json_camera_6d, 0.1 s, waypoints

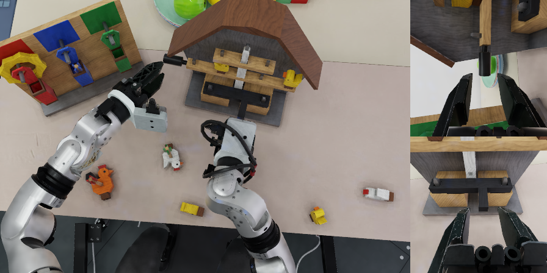R 67 -24 761, 21 -73 65, 97 23 -6, 34. L -87 -122 738, 61 -67 41, -6 48 88, 31. Camera 820, 0 -24 -97
{"right": {"position": [0.067, -0.024, 0.761], "rotation": [0.109, -0.647, -0.755, 0.972, 0.228, -0.056], "gripper": 0.034}, "left": {"position": [-0.087, -0.122, 0.738], "rotation": [0.786, 0.563, -0.253, -0.061, 0.479, 0.876], "gripper": 0.031}}

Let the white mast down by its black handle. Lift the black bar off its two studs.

{"right": {"position": [0.070, -0.034, 0.772], "rotation": [0.107, -0.646, -0.756, 0.973, 0.226, -0.055], "gripper": 0.034}, "left": {"position": [-0.076, -0.132, 0.745], "rotation": [0.786, 0.561, -0.257, -0.054, 0.478, 0.877], "gripper": 0.032}}
